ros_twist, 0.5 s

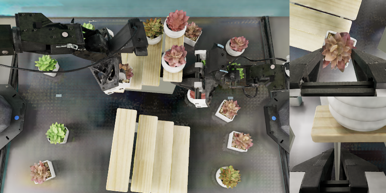R 97 -77 125, 7 92 -38, 100 -7 1, 7. L 100 72 178, 9 -36 -93, -97 -23 0, 40. Camera -166 21 811, 29 -2 -96, 1 -100 2

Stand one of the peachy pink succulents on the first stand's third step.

right_twist: {linear: {x: 0.000, y: 0.000, z: 0.000}, angular: {x: 0.00, y: 0.00, z: 0.00}}
right_gripper: {position: 0.000}
left_twist: {linear: {x: 0.036, y: -0.028, z: -0.015}, angular: {x: 0.00, y: 0.00, z: 0.03}}
left_gripper: {position: 0.000}
